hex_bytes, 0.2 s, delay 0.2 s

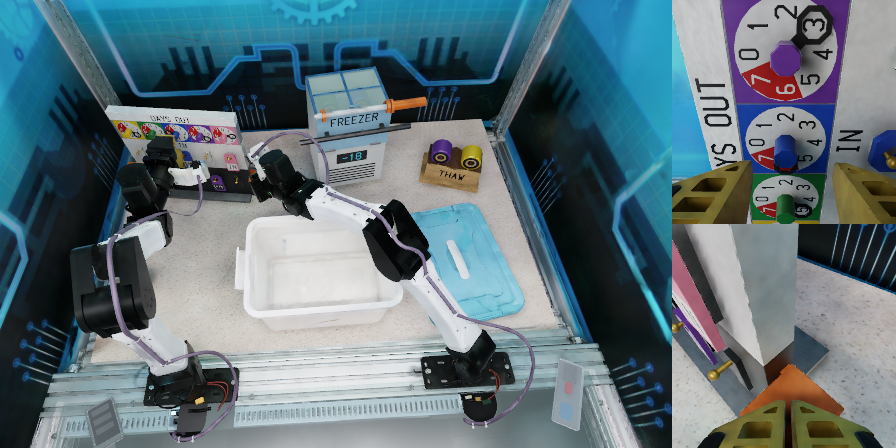R -205 834 673, -58 47 67, 76 1 65, 0. L -382 705 657, 8 1 100, 0 100 -1, 41. Camera 945, 0 85 53, 100 0 0

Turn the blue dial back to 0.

8018047FC800800800FFF7F98048078008008008BC
